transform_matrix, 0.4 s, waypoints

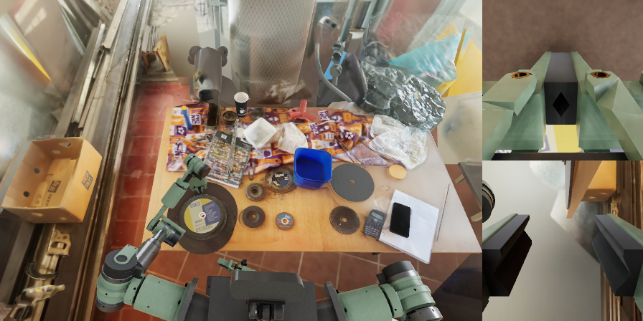R 188 159 13, 35 94 0, -1 0 -100, 42. L 542 296 25, 6 1 -100, 23 -97 0, 0. Camera -99 43 1364, 53 3 -85, 4 -100 -1
right matrix: 0.938 -0.007 0.347 0.188 -0.347 0.003 0.938 0.159 -0.008 -1.000 0.001 0.013; gripper: 0.042
left matrix: 0.972 0.229 0.058 0.542 0.229 -0.973 0.010 0.296 0.059 0.003 -0.998 0.025; gripper: 0.000

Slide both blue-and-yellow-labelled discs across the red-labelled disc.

right matrix: 0.941 -0.004 0.338 0.188 -0.338 -0.004 0.941 0.159 -0.002 -1.000 -0.005 0.014; gripper: 0.043
left matrix: 0.972 0.230 0.055 0.540 0.229 -0.973 0.012 0.297 0.056 0.001 -0.998 0.022
